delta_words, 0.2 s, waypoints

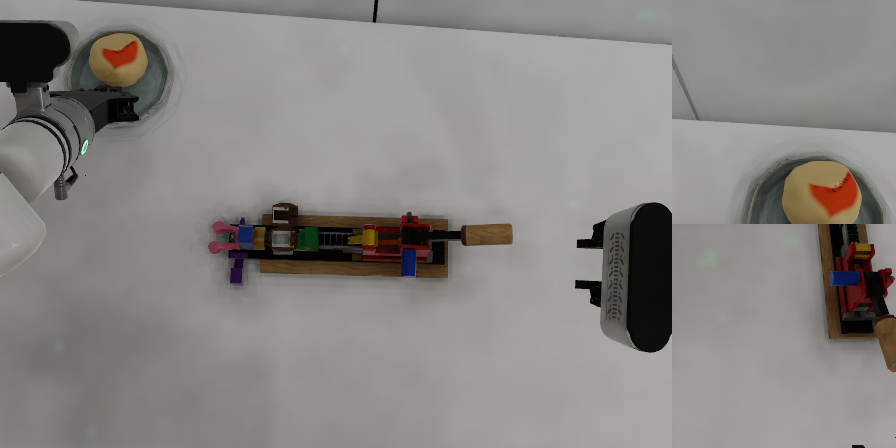R 235 793 130, -28 95 16, 6 -15 99, 30. L -239 871 322, 2 86 50, 100 1 -5, 9. Camera 910, 0 98 21, 100 0 0

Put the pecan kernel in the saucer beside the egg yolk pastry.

R right 0 tipaway 0 open 1 L right 3 down 13 near 2 tipaway 0 close 2
